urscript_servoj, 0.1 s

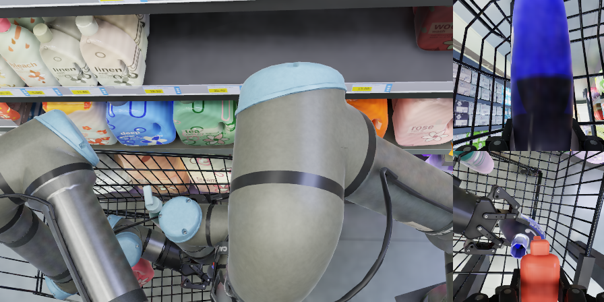R joints -20 -134 -124 -18 91 73, 279 61 -328, -3 -11 -99, -7 -99 11, 35. L joints -77 -175 -107 -45 52 340, 285 73 -522, -48 -75 -45, 83 -55 3, 53. Camera 4 -7 860, 40 -1 -92, -27 -96 -10
servoj([-0.3571, -2.3329, -2.1662, -0.3191, 1.5856, 1.2818]) # right
rq_move(152) # right
servoj([-1.3356, -3.0500, -1.8708, -0.7841, 0.9036, 5.9296]) # left
rq_move(101) # left

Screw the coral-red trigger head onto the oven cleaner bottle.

servoj([-0.3557, -2.3910, -2.1103, -0.3163, 1.5864, 1.2894]) # right
rq_move(255) # right
rq_move(215) # left
